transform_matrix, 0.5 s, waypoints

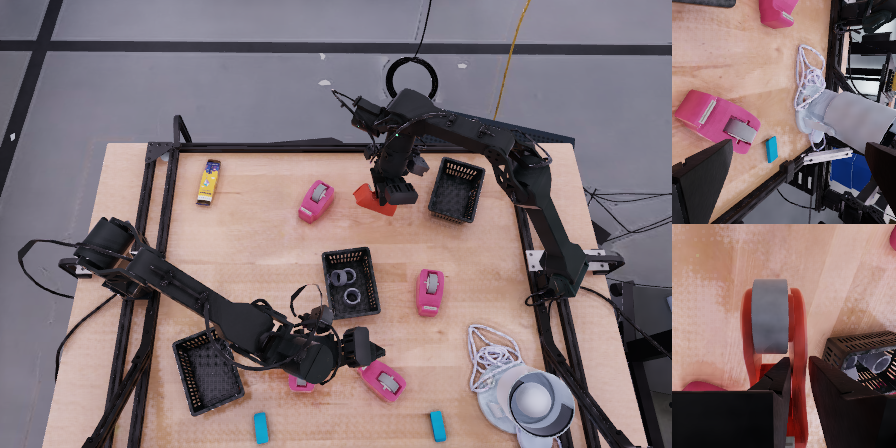R 174 -71 107, -39 15 -91, -90 -24 35, 9. L -175 -14 166, 4 -81 -59, 2 -59 81, 84. Camera -302 61 1060, 40 -3 -92, -1 -100 3
right matrix: 0.167 -0.905 -0.392 0.174 -0.959 -0.241 0.147 -0.071 -0.227 0.351 -0.908 0.107; gripper: 0.009
left matrix: 0.999 0.016 0.041 -0.175 0.043 -0.589 -0.807 -0.014 0.011 0.808 -0.589 0.166; gripper: 0.084

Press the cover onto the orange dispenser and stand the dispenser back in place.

right matrix: 0.477 -0.782 -0.401 0.178 -0.809 -0.569 0.149 -0.069 -0.345 0.253 -0.904 0.107; gripper: 0.000
left matrix: 0.999 0.019 0.042 -0.175 0.045 -0.583 -0.812 -0.014 0.009 0.813 -0.583 0.165; gripper: 0.085
